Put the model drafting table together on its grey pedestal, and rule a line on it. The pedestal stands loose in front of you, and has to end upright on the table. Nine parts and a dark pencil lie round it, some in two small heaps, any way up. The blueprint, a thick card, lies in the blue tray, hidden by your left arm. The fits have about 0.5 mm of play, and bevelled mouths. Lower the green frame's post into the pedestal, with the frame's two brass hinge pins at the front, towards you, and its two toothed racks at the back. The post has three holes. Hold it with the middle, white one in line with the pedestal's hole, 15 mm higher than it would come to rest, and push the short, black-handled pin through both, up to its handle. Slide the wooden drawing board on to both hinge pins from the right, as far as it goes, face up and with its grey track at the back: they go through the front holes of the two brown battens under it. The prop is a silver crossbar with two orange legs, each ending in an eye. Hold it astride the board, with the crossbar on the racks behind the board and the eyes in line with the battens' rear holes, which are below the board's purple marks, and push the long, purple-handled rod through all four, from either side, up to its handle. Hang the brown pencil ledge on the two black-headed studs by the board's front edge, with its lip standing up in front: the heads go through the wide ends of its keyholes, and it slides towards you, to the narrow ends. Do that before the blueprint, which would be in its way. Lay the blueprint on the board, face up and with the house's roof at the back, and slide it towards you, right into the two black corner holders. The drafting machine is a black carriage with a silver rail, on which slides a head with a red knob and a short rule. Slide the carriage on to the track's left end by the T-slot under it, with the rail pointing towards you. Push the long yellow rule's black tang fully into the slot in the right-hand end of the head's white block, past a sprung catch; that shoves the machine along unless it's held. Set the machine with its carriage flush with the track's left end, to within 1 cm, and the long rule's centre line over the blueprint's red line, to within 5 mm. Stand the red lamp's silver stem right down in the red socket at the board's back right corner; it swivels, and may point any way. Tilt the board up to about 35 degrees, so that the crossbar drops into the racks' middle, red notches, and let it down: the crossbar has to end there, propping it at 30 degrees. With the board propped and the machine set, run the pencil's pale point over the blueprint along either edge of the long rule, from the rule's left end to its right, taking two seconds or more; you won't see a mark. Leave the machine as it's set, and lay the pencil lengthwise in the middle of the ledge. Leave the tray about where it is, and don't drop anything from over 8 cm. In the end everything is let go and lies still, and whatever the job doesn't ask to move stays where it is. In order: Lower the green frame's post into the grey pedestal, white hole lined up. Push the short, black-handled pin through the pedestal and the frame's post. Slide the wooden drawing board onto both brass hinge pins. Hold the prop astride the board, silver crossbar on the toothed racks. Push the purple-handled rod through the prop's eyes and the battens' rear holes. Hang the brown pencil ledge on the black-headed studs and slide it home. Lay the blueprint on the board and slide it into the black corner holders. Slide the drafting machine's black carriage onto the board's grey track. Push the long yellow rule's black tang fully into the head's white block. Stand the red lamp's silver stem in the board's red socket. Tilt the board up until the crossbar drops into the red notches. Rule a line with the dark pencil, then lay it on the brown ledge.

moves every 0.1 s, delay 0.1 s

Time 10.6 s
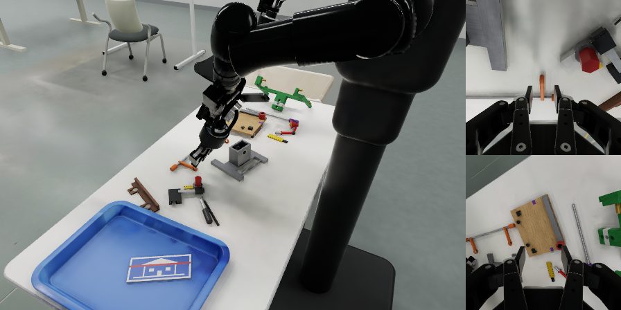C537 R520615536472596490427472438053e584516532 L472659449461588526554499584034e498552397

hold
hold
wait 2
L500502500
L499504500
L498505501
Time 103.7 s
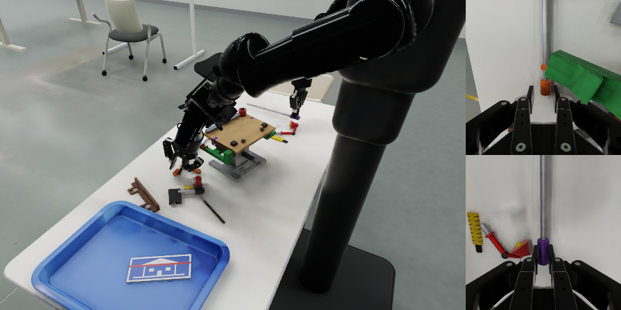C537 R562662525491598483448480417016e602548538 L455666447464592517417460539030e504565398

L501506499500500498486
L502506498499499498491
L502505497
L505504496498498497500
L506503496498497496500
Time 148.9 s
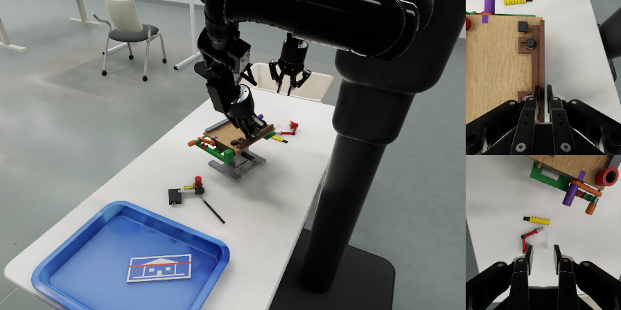C537 R543621494491599511591513460032e570508515 L516631443527593526426503567013e495524388

L512499514
L511499513
L509499511
L509499511
L507499509
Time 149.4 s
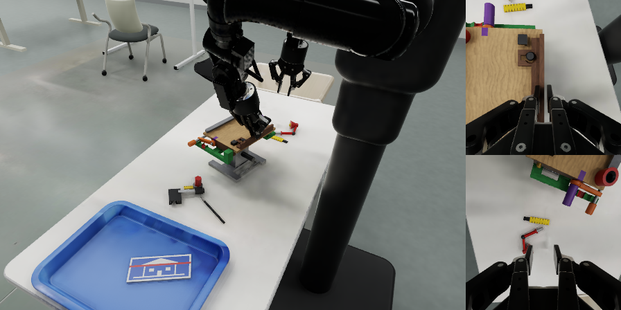C537 R543621494491599511591513460032e570508515 L518631446527593526426503567013e496524391

L506500507
L504501505
L503501504
L502501503
L502501502
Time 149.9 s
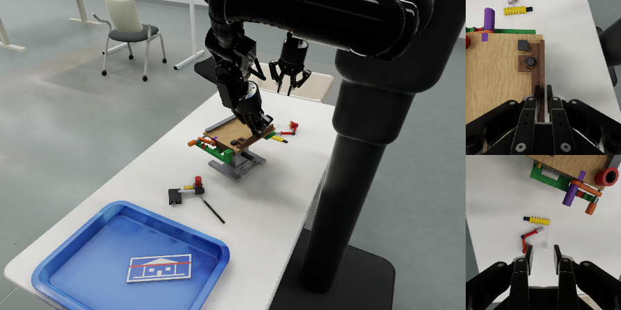C537 R543621494491599511591513460032e570508515 L519631447527593526426502568013e496525392

L501501502
hold
hold
hold
hold
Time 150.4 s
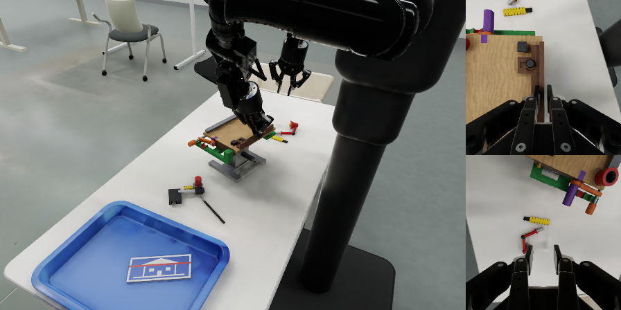C537 R543621494491599511591513460032e570508515 L519632448527593526426502568013e496525392

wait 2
L500499500498500498500
L500499500497500497500
L501499499496500495500
L501499499495500494500
L502499498496500495500
L504500497497500497500
L505500496
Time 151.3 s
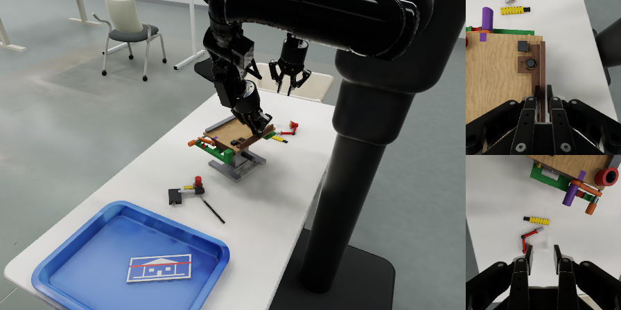C537 R543621494491599511591513460032e570508515 L520632448531592523426508567013e496525393

L505500496
L506500495
L507500494
L506500494
L505500493
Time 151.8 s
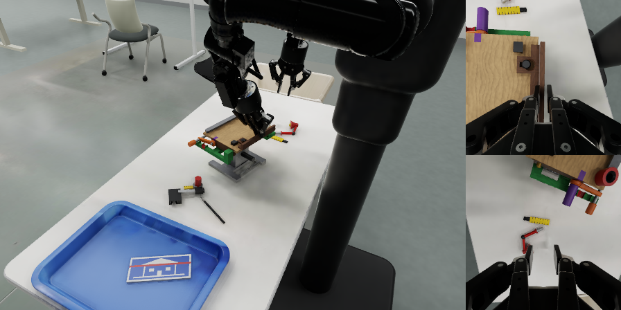C537 R543621494491599511591513460032e570508515 L522632446532592522427510567013e496525393

L505500493
L505500493
L504500494
L502500495
L502500496
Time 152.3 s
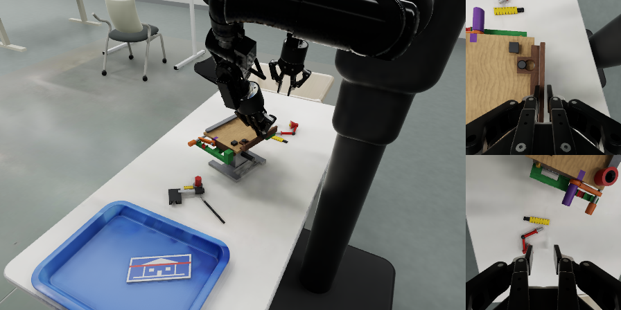C537 R543621494491599511591513460032e570508515 L523632446532592522426509567013e496525393

L502500496
L502500496
L500500500
hold
hold
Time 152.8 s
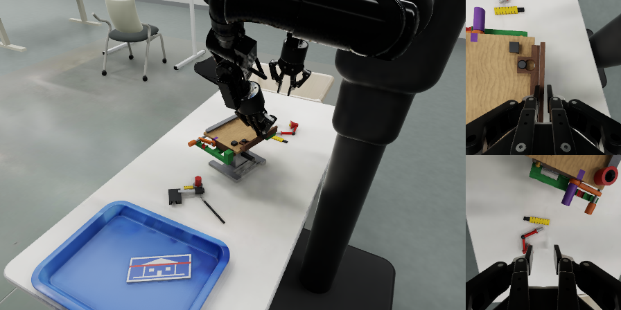C537 R543621494491599511591513460032e570508515 L522631445531592523426509567013e496525392

hold
hold
hold
hold
hold
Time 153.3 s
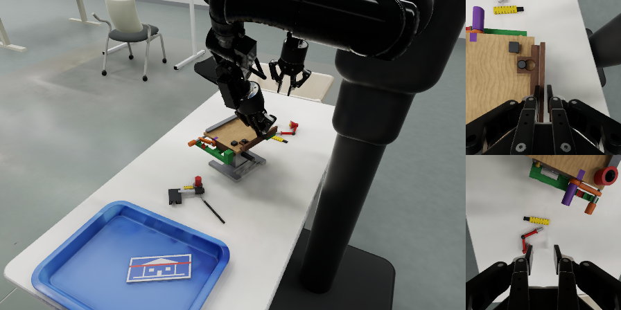C537 R543621494491599511591513460032e570508515 L522632445532592522427510567013e496524392

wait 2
L499499500
L499499501
L496490499
L493481496
L490472494
L488467492
L483469484501502502500
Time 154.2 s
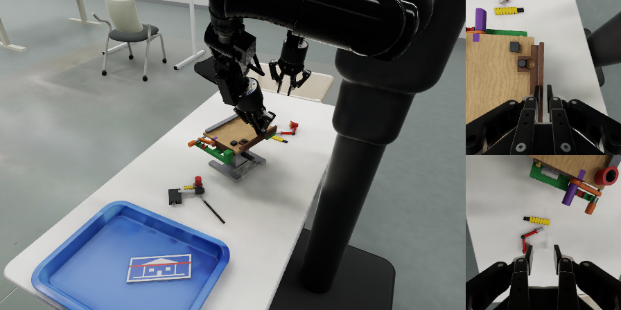C537 R543621494491599511591513460032e570508515 L521627444532592521427510567013e497521391

L479472477500504504500
L473479466499507506500
L468484458498510508500
L469488458498510508500
L467492454498511508505
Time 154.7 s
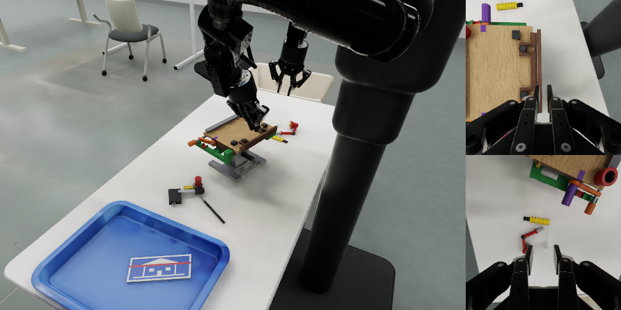C537 R543621494491599511591513460032e570508515 L514620437529594519430507572013e498514384

L466494452498512509505e508479482
L465496450497512509500e509480485
L463499448497513509512
L463502446497513510512
L462504446497513510507
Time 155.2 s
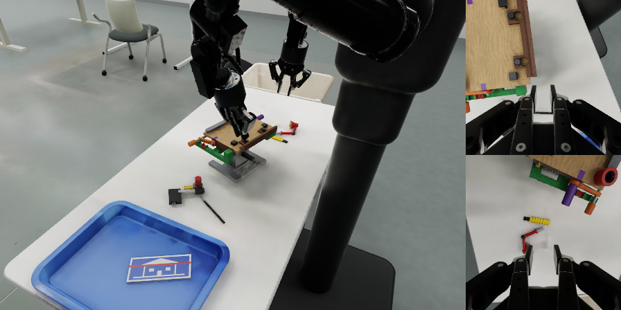C537 R543621494491599511591513460032e570508515 L505619423523596514439503579028e500509379

L461507445497513510514e505491489
L461509446497514510513e504493492
L462511446497514510508
L462513447497514509515
L462516446497513509514
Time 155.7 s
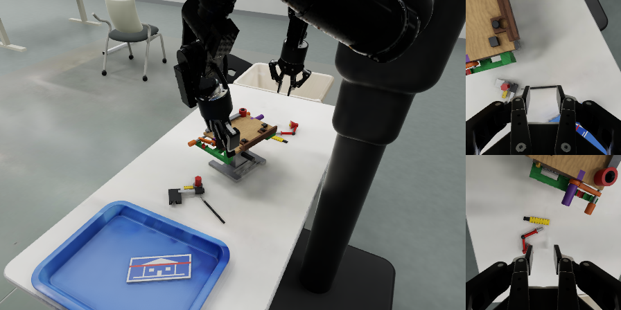C537 R543621494491599511591513460032e570508515 L493622408515599509451500587050e500508375

L463517447497513509508
L464521447497513509514
L465524447497513509513
L466525448497512509508
L466528448497512508513
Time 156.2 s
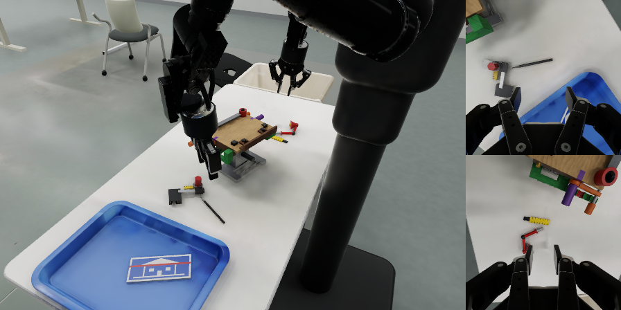C537 R543621494491599511591513460032e570508515 L483628394506600505463498593069e499511372

L466529449497512508512
L467530450497512508507
L468532450497512508509
L469534450497512508508
L469535452497512508505
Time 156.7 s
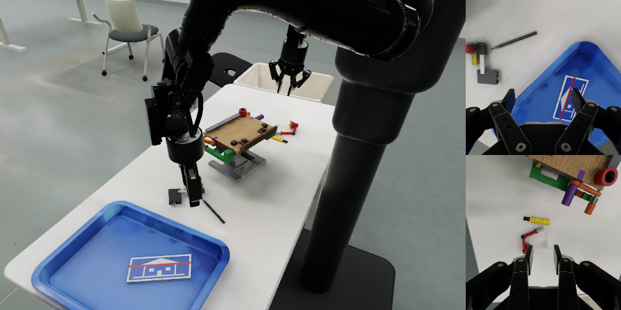C537 R543621494491599511591513460032e570508515 L473636381498600502474497596085e497518369

L470536452497512508500
L470538453497512508500
L471538454497512507500
L474539458498511507500
L477537463498510506500
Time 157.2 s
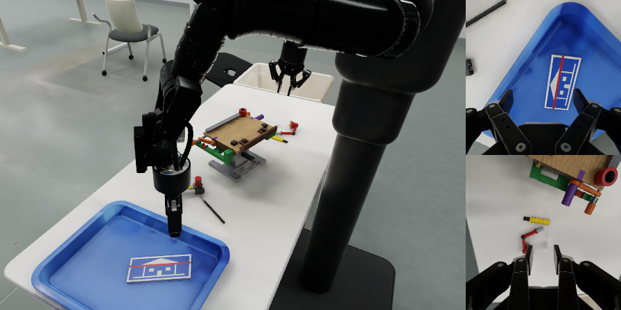C537 R543621494491599511591513460032e570508515 L465645370491600500484498599085e495527368

L481534468498508505500
L484530473498507504500
L489524481499505503500
L492521486499504502500
L494519491
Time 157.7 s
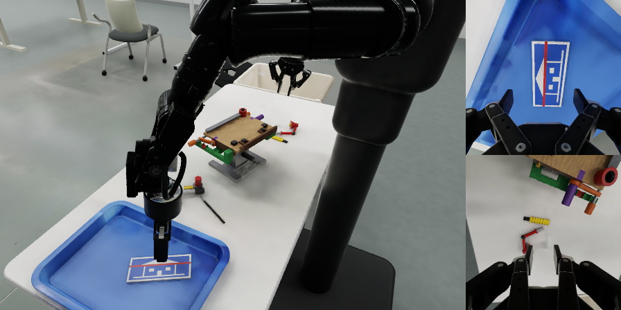C537 R543621494491599511591513460032e570508515 L460654362487599500490499600085e495537367

L496518493
L497516495
L498515496
L498513498
L498512498
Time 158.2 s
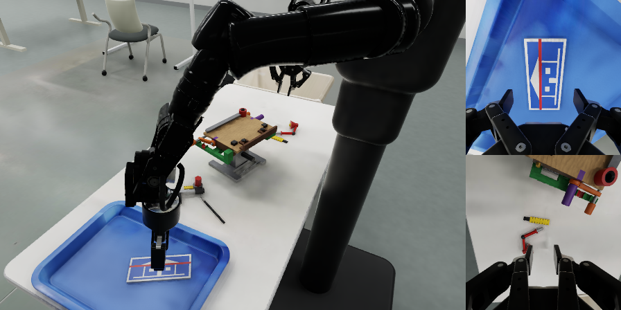C537 R543621494491599511591513460032e570508515 L459658360486599499492500600085e495542368

L499512499
L499510499
L500507499
L500505499
L500504499
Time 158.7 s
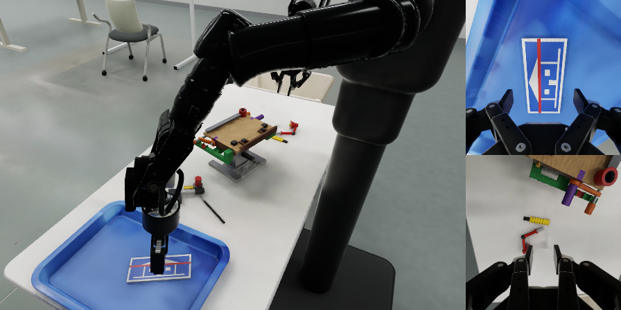C537 R543621494491599511591513460032e570508515 L458660360486599499492500600085e495545368

L500503500
L501502500
hold
hold
hold
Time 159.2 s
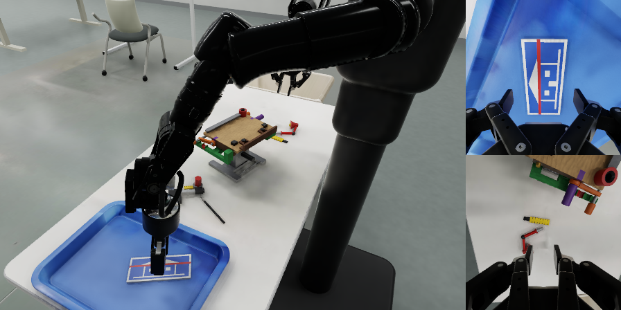C537 R543621494491599511591513460032e570508515 L459661360486599500492499600085e495546368

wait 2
L499502499
L499504499
L499506499
L499506500
L499507500
L499508500
L499508500
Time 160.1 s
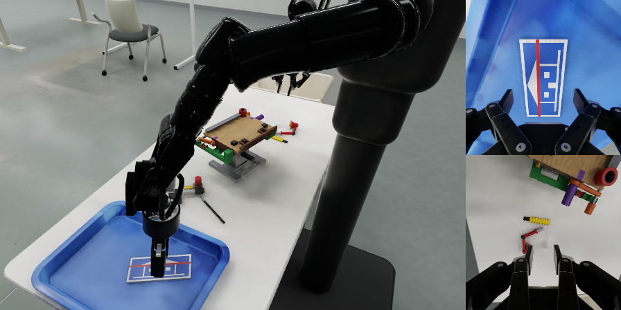C537 R543621494491599511591513460032e570508515 L458663360486599499492500600085e496548368

L499508500
L499508500
L499508500
L499509500
L499508500
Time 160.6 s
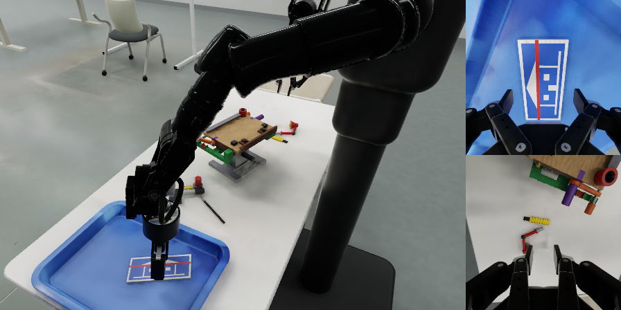C537 R543621494491599511591513460032e570508515 L458665360486599499492500600085e496551368

L499508500
L499508500
L499509500
L499508500
L499507500
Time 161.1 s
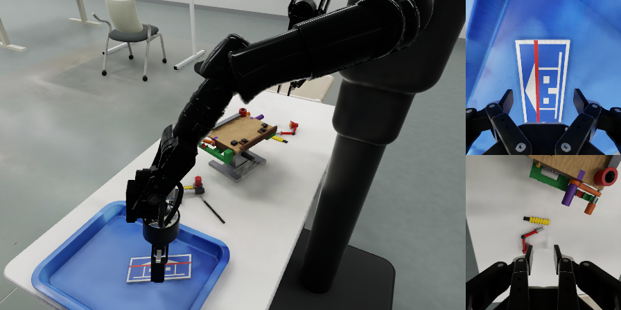C537 R543621494491599511591513460032e570508515 L458668360486599499492500600085e497554368

L499505501
L500505501
L500504501
L500504500
L500504500
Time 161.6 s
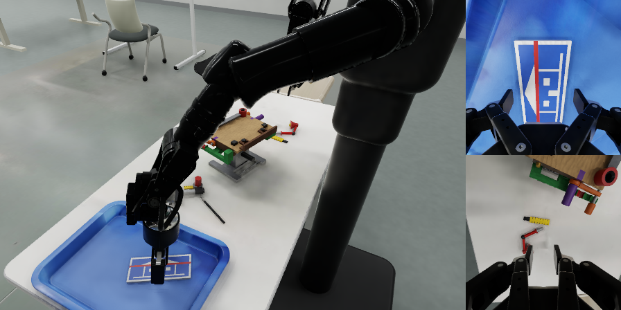C537 R543621494491599511591513460032e570508515 L457669360486599499492500600085e498556369

L500503500
hold
hold
hold
hold
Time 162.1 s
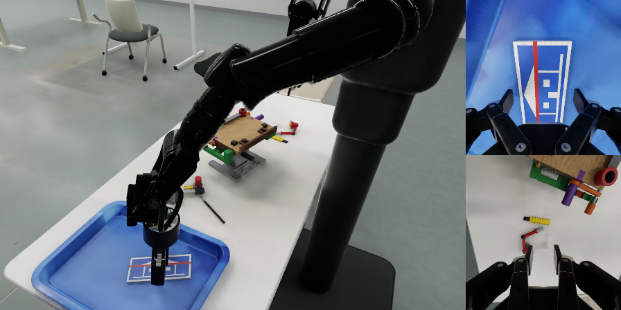C537 R543621494491599511591513460032e570508515 L457670360486599499492500600085e498557369

hold
hold
L499499501
hold
L499499501500500500460
L499499500500500500460
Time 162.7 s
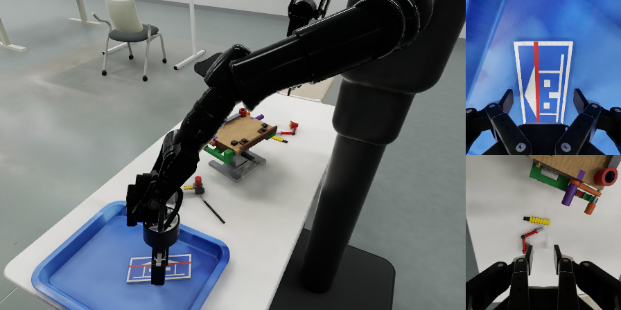C537 R543621494491599511591513460032e570508515 L458670360487599499492500600068e498558369

L499499500500500500460
L499500501500500500460
L499500501500500500460
L499500500500500500460
L500498500
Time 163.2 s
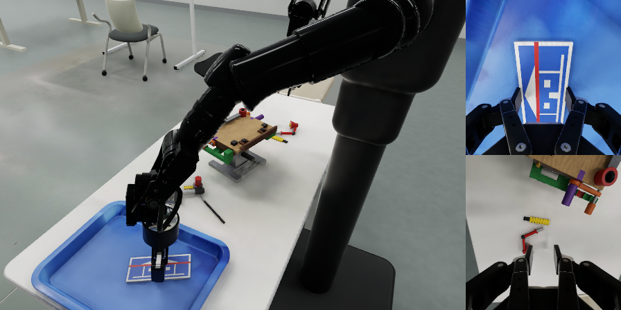C537 R543621494491599511591513460032e570508515 L457670360487599500492499600064e498557369

L500497499
L501491499
L500485499
L500479497
L500474497
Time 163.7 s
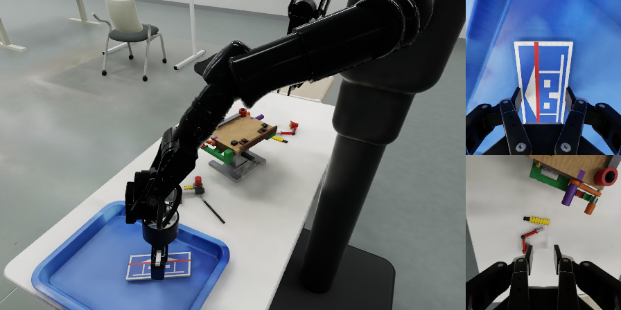C537 R543621494491599511591513460032e570508515 L457668361487599500492499600064e497555369

L500479497
L500484497
L500490497
L500493497
L500496498
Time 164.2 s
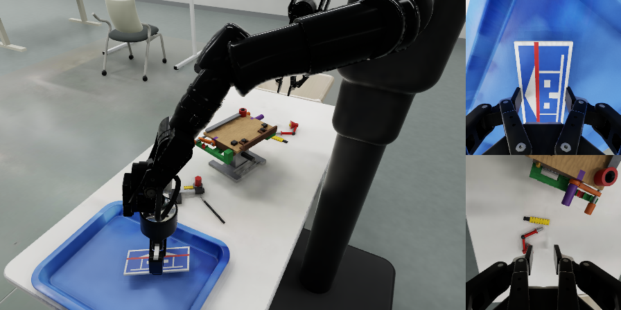C537 R543621494491599511591513460032e570508515 L457663360487599500492499600064e496549368

L500497498
hold
hold
hold
hold
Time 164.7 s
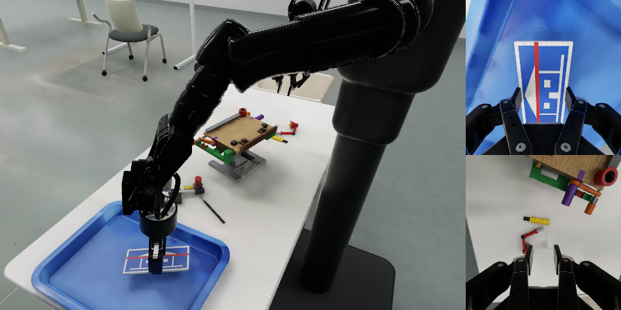C537 R543621494491599511591513460032e570508515 L457662360487599499492500600064e496548368

hold
hold
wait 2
L501502501
L502501501
L501501501
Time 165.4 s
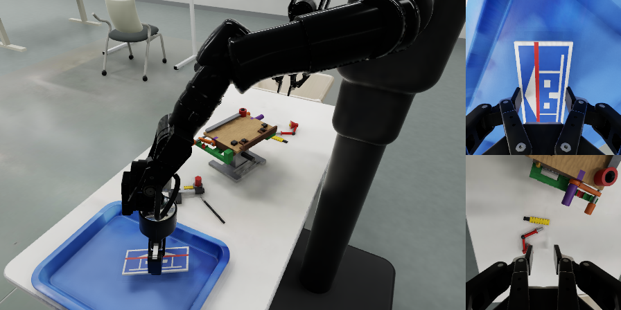C537 R543621494491599511591513460032e570508515 L457662360486599499492500600064e496547368

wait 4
L501487503
L503475507500499500490
L508459518501496499490
L513447527500494499490
L519439540501491498490
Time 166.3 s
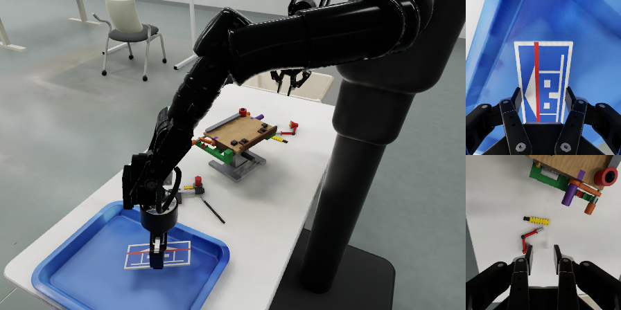C537 R543621494491599511591513460032e570508515 L459655364488599500489499599064e495539369

L524434549501489498490
L529433557501488497490
L525447545501491498490
L527447548501490497490e512447501
L530447552501489497490
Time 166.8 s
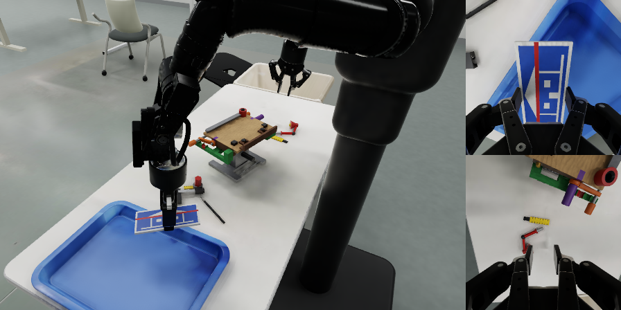C537 R543621494491599511591513460032e570508515 L464640376489599500480498598064e496522370

L533445561501487497490
L527456550501490498490
L526460548501490497490
L526465546500491497490
L526466548500490497490
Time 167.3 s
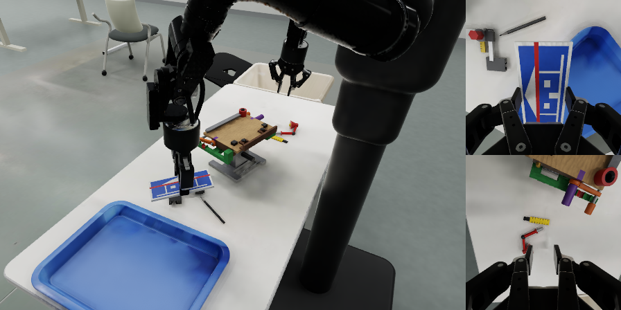C537 R543621494491599511591513460032e570508515 L472626392492600500469498595064e499511373

L522473538500492498490
L522475540500492498490
L523476542501491498490e510479525
L525476547501490498490e512479531
L521480539501492498490
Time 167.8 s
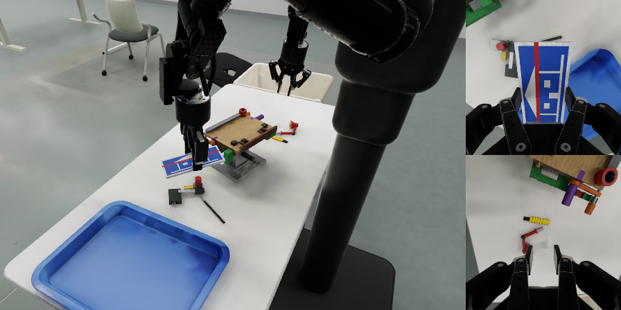C537 R543621494491599511591513460032e570508515 L478620403494600500461498592064e502505377

L522482541501492498490
L523484544500491498490
L525485549501490497490e512488536
L521488540500492498490e512489534
L523491543500491498490
